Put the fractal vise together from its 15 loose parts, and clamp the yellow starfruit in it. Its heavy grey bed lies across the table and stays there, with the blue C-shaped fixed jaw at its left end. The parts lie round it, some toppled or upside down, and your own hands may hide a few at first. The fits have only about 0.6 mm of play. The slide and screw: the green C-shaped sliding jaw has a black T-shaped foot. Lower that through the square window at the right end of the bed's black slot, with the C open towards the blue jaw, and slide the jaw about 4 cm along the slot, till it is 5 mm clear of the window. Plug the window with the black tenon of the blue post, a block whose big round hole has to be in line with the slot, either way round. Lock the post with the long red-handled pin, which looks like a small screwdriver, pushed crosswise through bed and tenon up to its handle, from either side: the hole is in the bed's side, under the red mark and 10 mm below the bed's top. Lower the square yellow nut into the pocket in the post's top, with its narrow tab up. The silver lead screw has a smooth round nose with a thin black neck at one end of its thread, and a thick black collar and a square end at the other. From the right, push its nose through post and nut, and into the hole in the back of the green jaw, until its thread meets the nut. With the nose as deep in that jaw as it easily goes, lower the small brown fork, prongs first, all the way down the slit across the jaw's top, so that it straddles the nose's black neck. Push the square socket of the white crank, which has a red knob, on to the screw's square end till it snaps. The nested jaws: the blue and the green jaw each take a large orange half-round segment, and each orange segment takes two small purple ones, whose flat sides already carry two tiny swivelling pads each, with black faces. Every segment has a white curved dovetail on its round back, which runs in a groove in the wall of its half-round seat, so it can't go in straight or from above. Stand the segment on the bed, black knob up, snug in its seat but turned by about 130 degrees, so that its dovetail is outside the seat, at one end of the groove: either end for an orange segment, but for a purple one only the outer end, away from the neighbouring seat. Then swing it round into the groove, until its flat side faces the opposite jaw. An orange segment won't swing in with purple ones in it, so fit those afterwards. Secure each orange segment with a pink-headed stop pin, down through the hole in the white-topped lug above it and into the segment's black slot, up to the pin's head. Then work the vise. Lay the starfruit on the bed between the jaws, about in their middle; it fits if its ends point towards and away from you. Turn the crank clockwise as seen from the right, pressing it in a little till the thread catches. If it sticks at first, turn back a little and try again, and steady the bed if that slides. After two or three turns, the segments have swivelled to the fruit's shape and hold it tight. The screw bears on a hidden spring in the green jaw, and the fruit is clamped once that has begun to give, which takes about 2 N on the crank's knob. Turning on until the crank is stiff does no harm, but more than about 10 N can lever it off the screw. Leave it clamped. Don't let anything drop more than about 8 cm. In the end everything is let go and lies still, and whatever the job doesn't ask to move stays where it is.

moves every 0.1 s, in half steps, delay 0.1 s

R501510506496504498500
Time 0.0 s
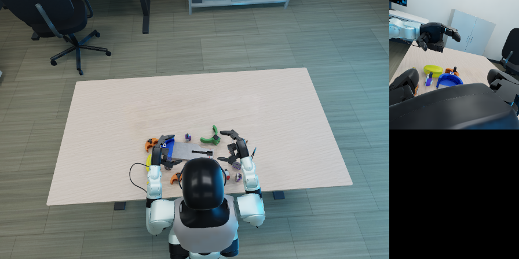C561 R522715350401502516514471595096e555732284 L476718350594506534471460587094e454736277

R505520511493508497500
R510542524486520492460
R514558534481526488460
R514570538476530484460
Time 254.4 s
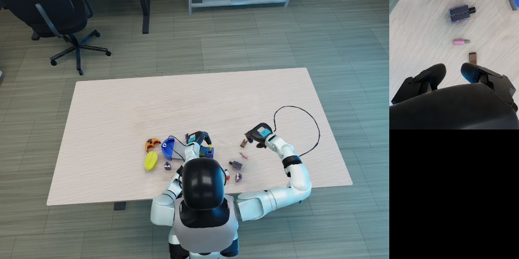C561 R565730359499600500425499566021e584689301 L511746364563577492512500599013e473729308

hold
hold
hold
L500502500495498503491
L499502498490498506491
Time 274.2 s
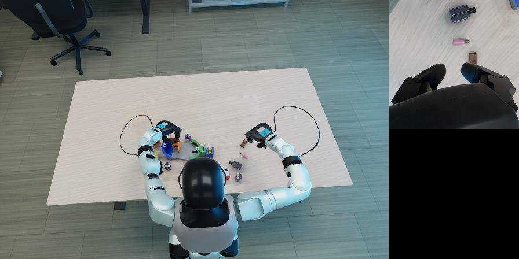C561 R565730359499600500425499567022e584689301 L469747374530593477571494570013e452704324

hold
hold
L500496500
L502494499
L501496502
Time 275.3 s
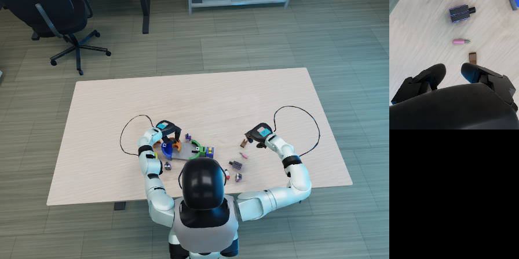C561 R565730359499600500425499567022e584689301 L469746374530593477572494570013e452704324

L500510500
L502514496499498498491
L501512497
L499510498
L499506498
L499506498
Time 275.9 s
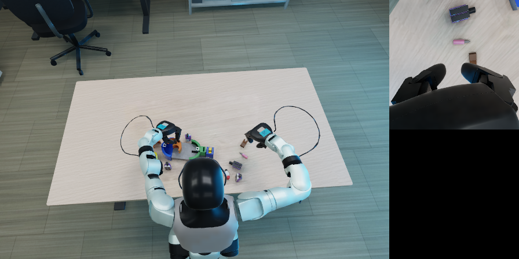C561 R565730359499600500425499567022e584689301 L470747374531592477571494570013e452705324

L498506497
L498506497
L499506498
L499504498
hold
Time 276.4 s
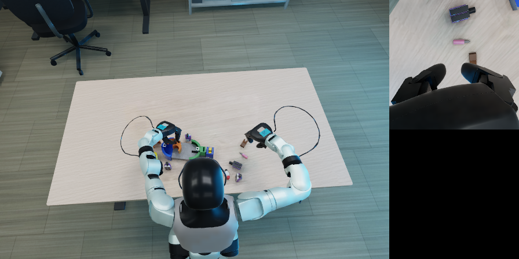C561 R565730359499600500425499567022e584689301 L470748374530592477571494570013e452705324

hold
L500498500
hold
L501496497
L500496500
L500496500
L499494503
L499494503
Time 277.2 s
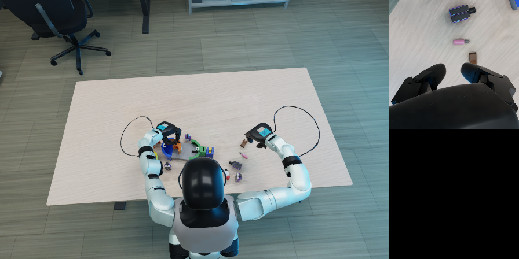C561 R565730359499600500425499567022e584689301 L470748373531592477571494570013e452705324

L501496502
hold
hold
L499502498500502500491
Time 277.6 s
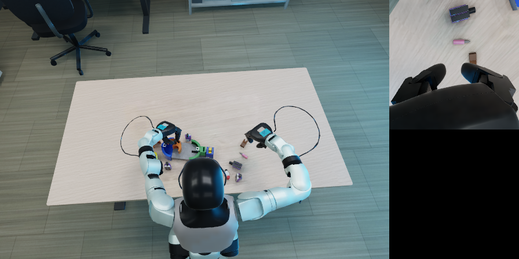C561 R565730359499600500425499567022e584689301 L470748374530592477571494570013e453705324

L500504496
L500510496
L499516498
L499516498
L501516497501500502491
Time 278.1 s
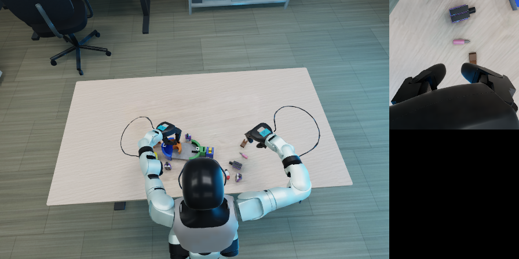C561 R565730359499600500425499567022e584689301 L470749373531592477571494570013e452705324

L501514497
L501510497
L501508497
L501508497
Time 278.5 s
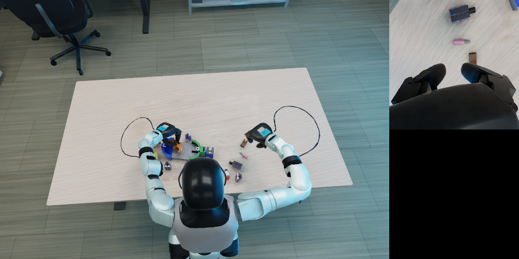C561 R565730359499600500425499567022e584689301 L470750373530593477571494570013e452706324

L501506497
L502506499
L502504499
hold
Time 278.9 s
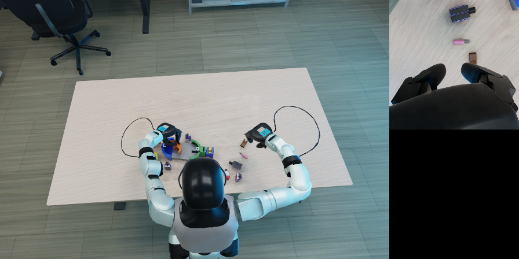C561 R565730359499600500425499567022e584689301 L470750373530593477571494570013e452706323

hold
hold
hold
L500498500
L499496498
L500496500
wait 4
L498496501
hold
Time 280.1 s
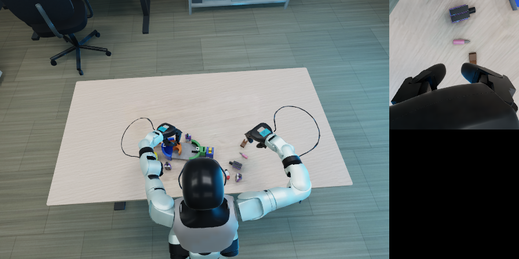C561 R565730359499600500425499567022e584689301 L470751373529593477572495570013e453706323

L500502500
L500508500501500497491
L500514500
L500518496502498499491
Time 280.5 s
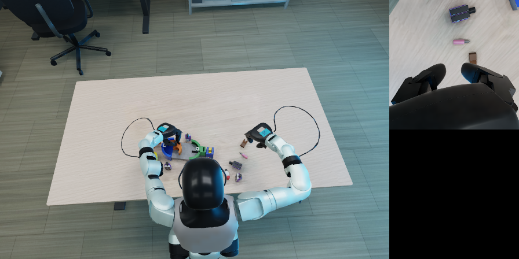C561 R565730359499600500425499567022e584689301 L470751373530593477571494570013e452706323

L500516496
L500512496
L501508497
L501508497
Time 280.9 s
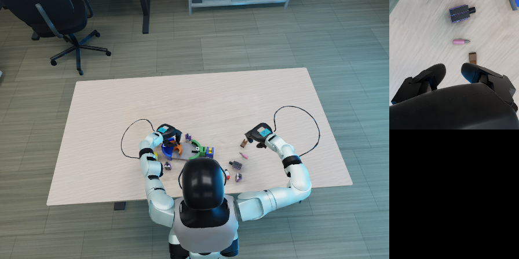C561 R565730359499600500425499567022e584689301 L470752373531592478571492570013e452707323

L501508497
L501506497
L501504497
hold
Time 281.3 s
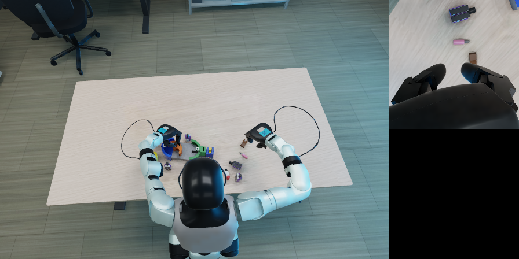C561 R565730359499600500425499567022e584689301 L470752372531593478571493570013e452707323

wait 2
L500498500
L501496497
L501494497
L502494496
L501492494
L502492496e482542471
L502494496e482542471
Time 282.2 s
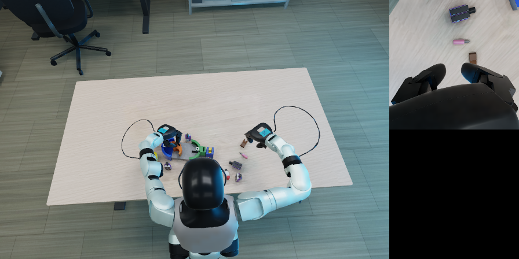C561 R565730359499600500425499567022e584689301 L470753371530592476572495570013e452708323

L503482508506498499491
L501484509
L498494504
L497496502
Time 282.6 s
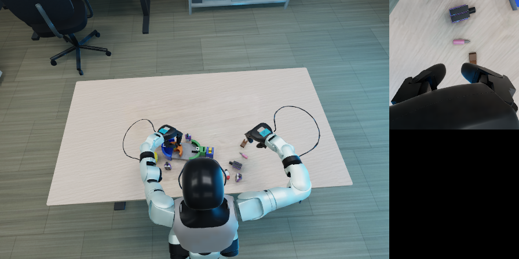C561 R565730359499600500425499567022e584689301 L471752371530593477572494569013e451712319

L497496502
L497496502
hold
hold
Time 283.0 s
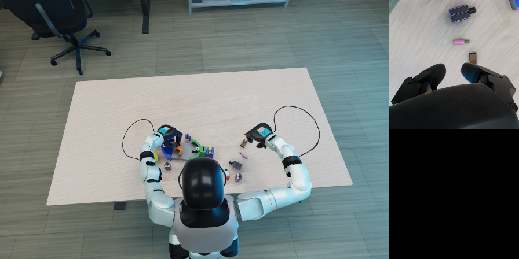C561 R565730359499600500425499567022e584689301 L470752371530593477571494570013e450712319

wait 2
L500500500503500501491
L500502500505500504491
L501502502510498508491
L500504500510498513491
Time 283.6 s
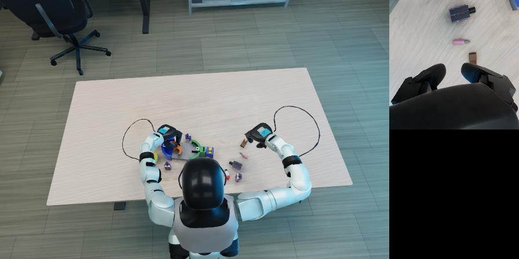C561 R565730359499600500425499567022e584689301 L470752371529593479571493570013e450713318

L501504502513498513491
L499504503514498515491
L497508502515498517491
L497508502516498518491
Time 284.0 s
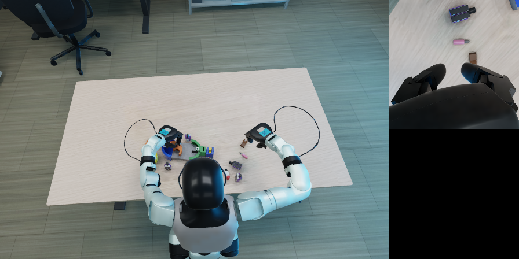C561 R565730359499600500425499567022e584689301 L471753371523596486571493570013e449717315

L496506505514500515491
L496506505509500511491
L494508506503500508491
L494508509
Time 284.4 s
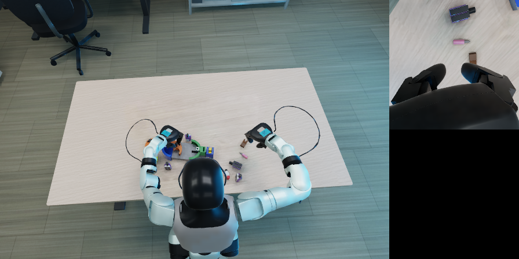C561 R565730359499600500425499567022e584689301 L471753372517598493572492569013e448719313

L492506510
L492506510
L494506506
L495508503
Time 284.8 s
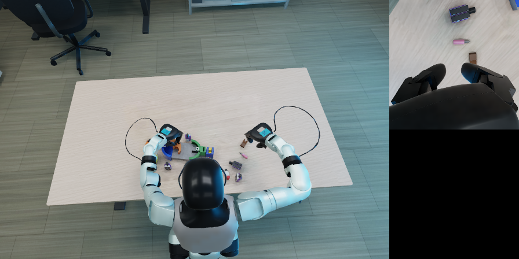C561 R565730359499600500425499567022e584689301 L470753374516599494571493570013e449717315

L498506501
L497506499
L497506499
L499506498
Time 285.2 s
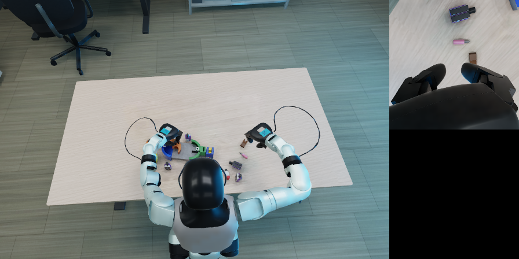C561 R565730359499600500425499567022e584689301 L469753375516599493571493570013e449716316

L499504498
L499504498
L501504497
L499504498
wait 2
L502502499500500500517
L502502499500500500517
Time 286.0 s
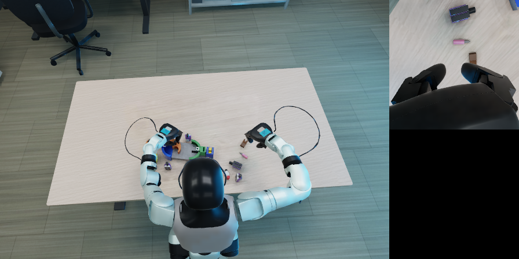C561 R565730359499600500425499567022e584689301 L469753375515599494572493570013e449716316

L500502500500500500513
L500498500501500497509
L500498500501500497507
L501496502502500499506
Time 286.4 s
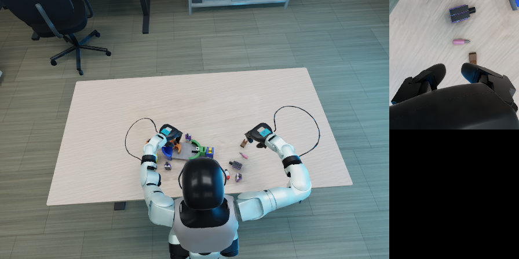C561 R565730359499600500425499567022e584689301 L469754374514599493572495569018e449717316

L501496502502500499505
L501496502502500499505
L500498500502500499505
L500498500502500499505
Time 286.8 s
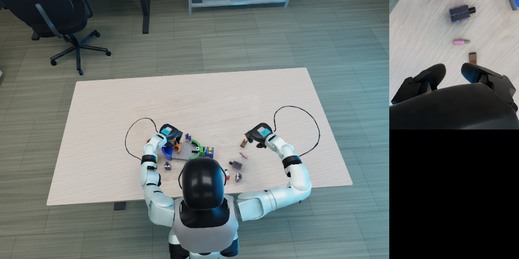C561 R565730359499600500425499567022e584689301 L469754375514599493572494569019e449717316

L498498501500500500505
L498500501500498500505
L498500501500498500505
L499498503500500500505
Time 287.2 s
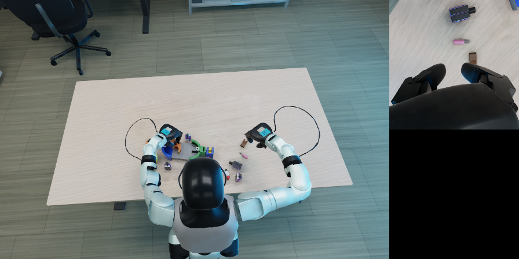C561 R565730359499600500425499567022e584689301 L469754375515599494572494569019e449717316

L500500500500500500505
L500502500500500500505
L500500500500500500505
L500500500500500500505
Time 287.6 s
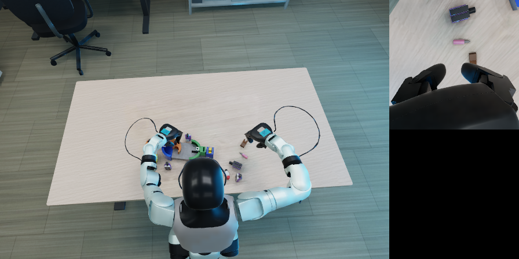C561 R565730359499600500425499567022e584689301 L469753375515599494572493569019e449717316

L500500500498500501505
L500500500500500500505
L500494500500500500505
L498488501500500500505
L499474498502500503505
L501466497503500505505
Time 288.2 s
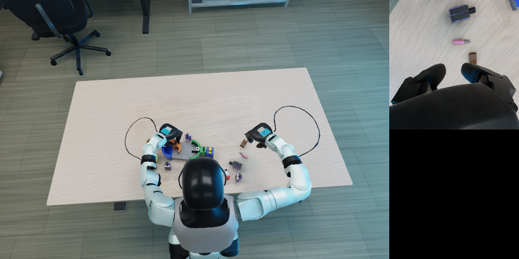C561 R565730359499600500425499567022e584689301 L469752375514599494572494569019e449717315

L512460493515500512479
L519466488519500519479
L524474485526500526488
L527480486527498528500
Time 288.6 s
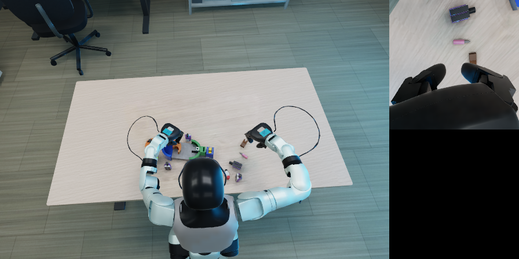C561 R565730359499600500425499567022e584689301 L471747373507600500573495568001e448720311

L527492483526498531500
L527496483526498531500
L526510484526500531500
L526522484528500530500
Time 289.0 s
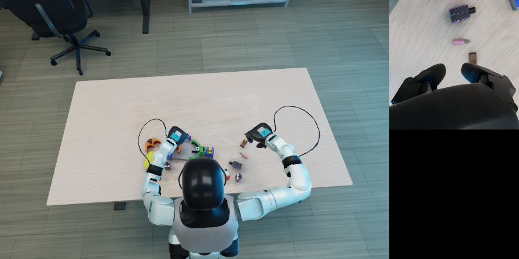C561 R565730359499600500425499567022e584689301 L476746369490598514573497568000e449725306

L523538488523500526500
L518542491520498521500
L511538495514498515500
L503536498508498509500
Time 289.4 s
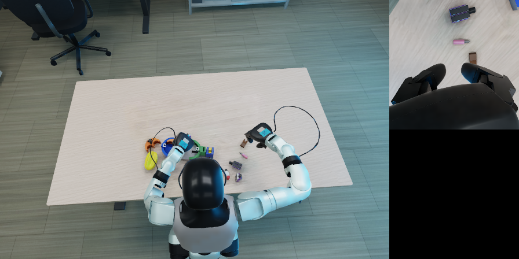C561 R565730359499600500425499567022e584689301 L480752367478594526574499568000e452729302

L502532499506500506500
L501530497
L501522497
L501520497
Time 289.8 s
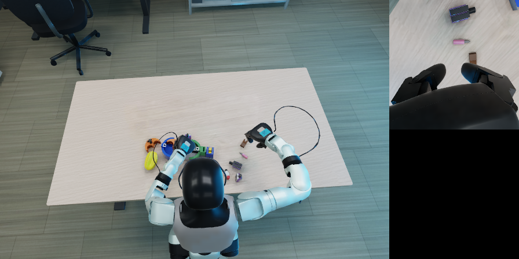C561 R565730359499600500425499567022e584689301 L480757367475592529574499568000e453731301

L502520499
L502522496
L502516496
L501514497e495498503
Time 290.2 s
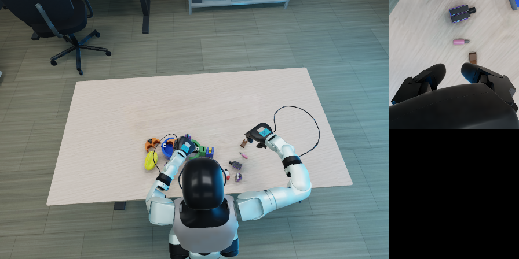C561 R565730359499600500425499567022e584689301 L480760367475592529574499568000e453731300

L501512497e495496503
L505510497
L505506497
L503502498
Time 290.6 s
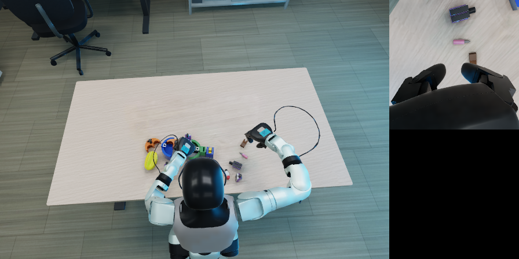C561 R565730359499600500425499567022e584689301 L480762367474592529573499568000e453731301

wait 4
L497502502
L490504504
L489504505498500501500
L488502503
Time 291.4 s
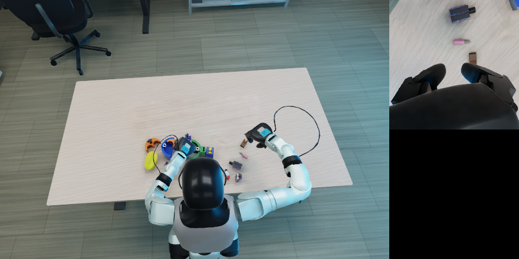C561 R565730359499600500425499567022e584689301 L480762367474592529574499568000e453731301

L491500501
L492498503
L493498507
L495498510
